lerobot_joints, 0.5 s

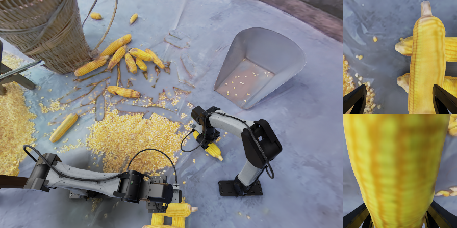R joints 33 101 63 -62 2 -7, 216 -214 33, -14 -13 -98, 65 -76 1, 57. L joints -98 84 64 -46 -4 -5, -36 8 131, 2 -42 -91, -100 3 -3, 82. Camera -114 -7 930, 50 -2 -87, -2 -100 1
{"right_j1.pos": 33.4, "right_j2.pos": 101.3, "right_j3.pos": 62.7, "right_j4.pos": -62.0, "right_j5.pos": 1.7, "right_j6.pos": -7.3, "right_grip.pos": 58, "left_j1.pos": -97.7, "left_j2.pos": 84.2, "left_j3.pos": 64.4, "left_j4.pos": -45.9, "left_j5.pos": -4.2, "left_j6.pos": -4.8, "left_grip.pos": 84}

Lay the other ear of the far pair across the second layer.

{"right_j1.pos": 33.4, "right_j2.pos": 98.4, "right_j3.pos": 68.0, "right_j4.pos": -69.4, "right_j5.pos": 1.6, "right_j6.pos": -7.2, "right_grip.pos": 16, "left_j1.pos": -81.7, "left_j2.pos": 79.0, "left_j3.pos": 63.1, "left_j4.pos": -50.8, "left_j5.pos": 0.7, "left_j6.pos": 4.0, "left_grip.pos": 100}
